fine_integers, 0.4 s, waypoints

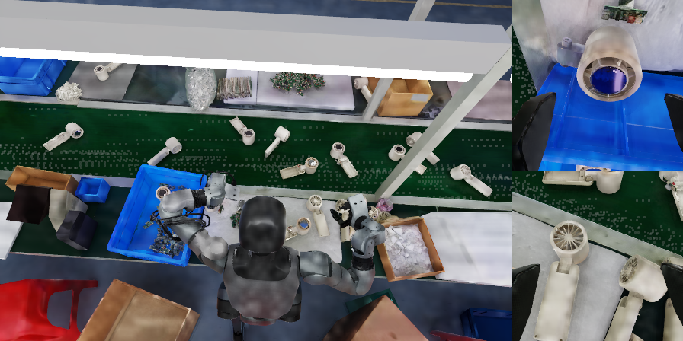R 241 -267 159, 72 34 -61, 43 -90 0, 82. L 257 210 93, 7 22 -97, -100 0 -7, 73. Camera -189 15 1108, 50 3 -87, 10 -100 2
24103,-26683,15936,-25865,-5814,-12798,8180,25735,21002,9312,-20838,20570,1572,7328

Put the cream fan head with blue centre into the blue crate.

24106,-26687,15944,-25868,-5817,-12802,8180,25884,21693,5681,-21077,20326,1510,7434
